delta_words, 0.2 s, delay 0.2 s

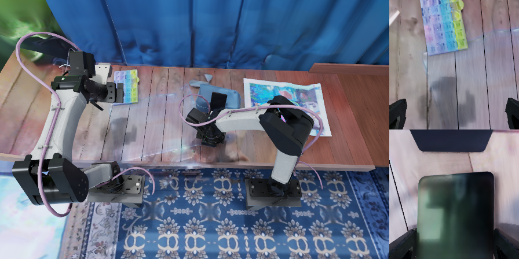R 95 822 418, 11 92 38, 97 -2 -24, 65. L -300 624 482, 1 83 56, 100 0 -2, 89. Camera 854, 2 88 47, 100 -2 0

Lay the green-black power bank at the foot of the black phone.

R left 2 down 1 away 8 tipaway 1 cw 1 close 41 L right 0 open 1
